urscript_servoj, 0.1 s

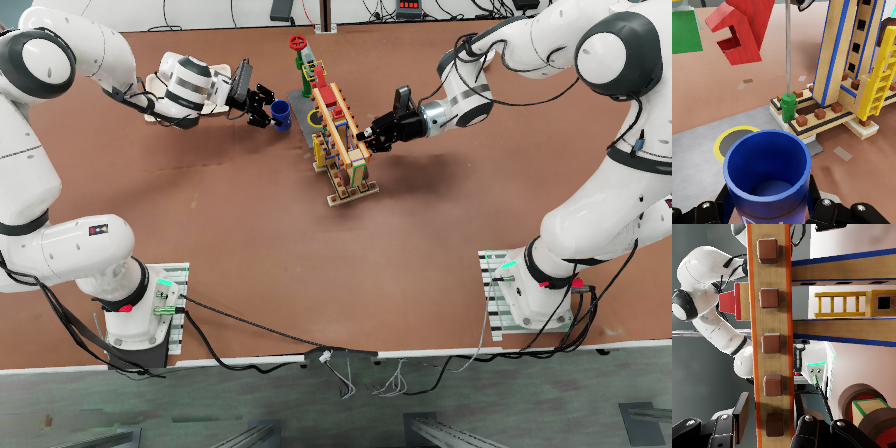R joints 10 22 16 -137 94 98 -67, 320 -76 211, -29 96 0, -3 -1 -100, 41. L joints 15 44 -37 -113 -58 141 135, 533 153 71, -12 -84 -53, -99 15 -1, 60. Camera -257 11 1030, 39 -1 -92, -5 -100 -1
servoj([0.1669, 0.3839, 0.2775, -2.3833, 1.6419, 1.7191, -1.1689]) # right
rq_move(139) # right
servoj([0.2691, 0.7708, -0.6514, -1.9675, -1.0061, 2.4605, 2.3644]) # left
rq_move(83) # left

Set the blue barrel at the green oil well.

rq_move(140) # right
servoj([0.1965, 0.8580, -0.6917, -1.8750, -1.0988, 2.5809, 2.3467]) # left
rq_move(198) # left
